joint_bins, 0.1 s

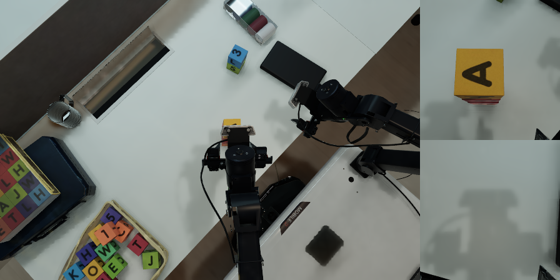R joints 13 67 58 -49 -1 -3, 288 -235 147, 47 13 -87, 27 -96 0, 75. L joints -42 98 104 -54 0 4, 352 3 253, 45 -44 -77, -70 -72 0, 75. Camera 321 131 1059, 11 -11 -99, -71 -70 0

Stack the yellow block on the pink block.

128 128 128 128 128 128 221 128 128 128 128 128 128 220
